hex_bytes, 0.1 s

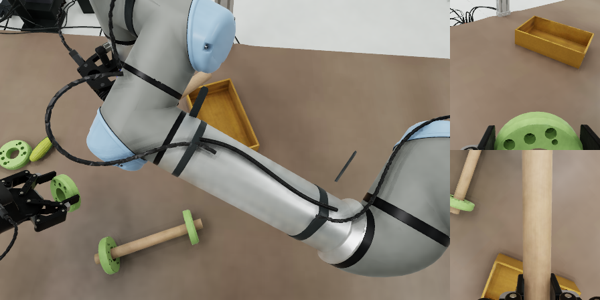R -118 525 319, 0 100 0, -67 0 75, 27. L -336 657 184, 54 61 58, 76 -7 -65, 85. Camera 834, 4 92 39, 100 -4 0

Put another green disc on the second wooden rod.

800800800800800800E958B785882A7D58E482D4A1
